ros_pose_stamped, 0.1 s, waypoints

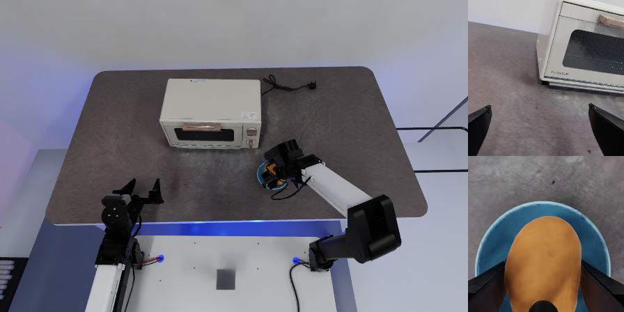R 291 -172 67, 35 25 -90, 58 -81 0, 58. L 234 275 119, 97 -15 -21, -10 -97 21, 88. Camera -128 -34 917, 50 1 -86, 1 -100 -1
right_pose: {position: {x: 0.2910, y: -0.1717, z: 0.0668}, orientation: {x: -0.929, y: -0.298, z: -0.209, w: 0.067}}
right_gripper: {position: 0.0580}
left_pose: {position: {x: 0.2337, y: 0.2748, z: 0.1194}, orientation: {x: 0.778, y: 0.026, z: 0.618, w: 0.115}}
left_gripper: {position: 0.0878}

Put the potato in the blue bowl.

right_pose: {position: {x: 0.2921, y: -0.1710, z: 0.0521}, orientation: {x: -0.928, y: -0.299, z: -0.212, w: 0.070}}
right_gripper: {position: 0.0709}
